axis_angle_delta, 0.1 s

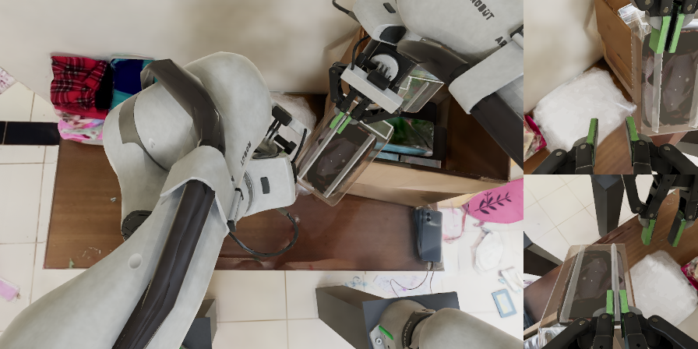R 419 -104 542, -40 37 -84, 63 78 5, 10. L 391 9 515, 47 -44 -77, -68 -73 0, 36. Camera 212 78 1129, 21 -7 -98, -9 -100 5

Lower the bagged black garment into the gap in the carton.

right position: -1.4 -4.0 2.0; rotation: -0.45 -0.80 0.40 7.0; gripper: 0.0
left position: -1.0 0.3 1.0; rotation: 0.47 0.24 -0.85 1.9; gripper: 3.6
